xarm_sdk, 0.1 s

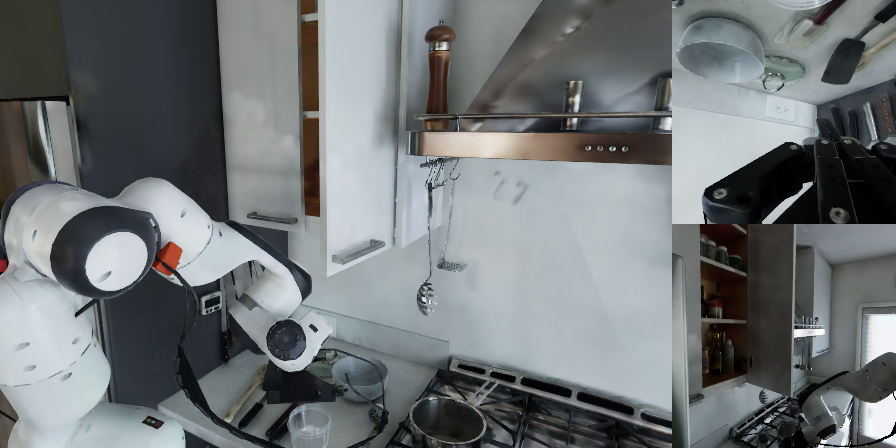R 495 34 256, 66 46 -59, -59 81 -3, 0. Camera -243 -602 822, 79 57 -23, 58 -81 0
arm.set_servo_cartesian([494.8, 34.4, 255.5, -177.1, 53.8, -141.4])
arm.set_gripper_position(5)

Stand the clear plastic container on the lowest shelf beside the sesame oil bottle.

arm.set_servo_cartesian([499.5, 35.4, 251.5, -177.9, 53.8, -141.8])
arm.set_gripper_position(4)
